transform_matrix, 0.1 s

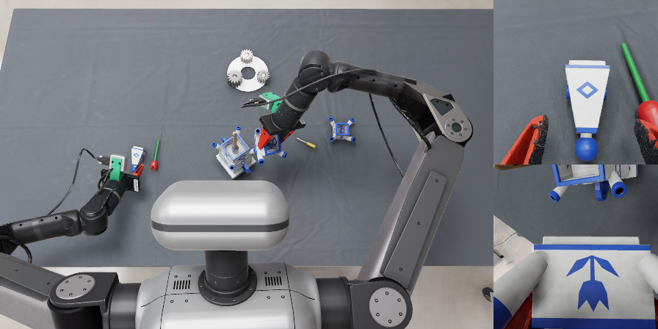R 371 -100 255, -30 34 -89, 36 -82 -44, 52. L 387 301 46, 78 -19 -60, -23 -97 1, 54. Camera 30 -19 1142, 31 -2 -95, -3 -100 1
right matrix: 0.882 0.362 -0.301 0.371 0.454 -0.823 0.341 -0.100 -0.124 -0.438 -0.890 0.255; gripper: 0.052
left matrix: 0.583 -0.229 0.780 0.387 -0.126 -0.973 -0.192 0.301 0.803 0.014 -0.596 0.046; gripper: 0.054

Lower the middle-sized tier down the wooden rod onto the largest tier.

right matrix: 0.926 0.215 -0.311 0.377 0.325 -0.872 0.366 -0.084 -0.193 -0.441 -0.877 0.265; gripper: 0.011
left matrix: 0.581 -0.230 0.781 0.387 -0.128 -0.973 -0.192 0.301 0.804 0.012 -0.595 0.046; gripper: 0.053
